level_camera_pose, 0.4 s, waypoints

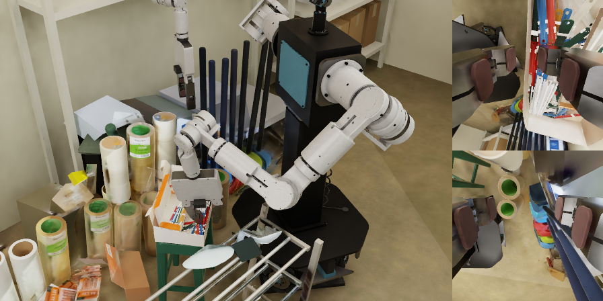R -169 1094 1982, 2 100 1, -32 0 95, 101. L -66 1281 1428, 15 95 29, -99 12 11, 47. Camera 1755, 0 56 83, 100 0 0
R458773746502600501468500595101 L483820607515595529401512511047

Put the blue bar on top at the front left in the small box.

L485813602514595529401512510047
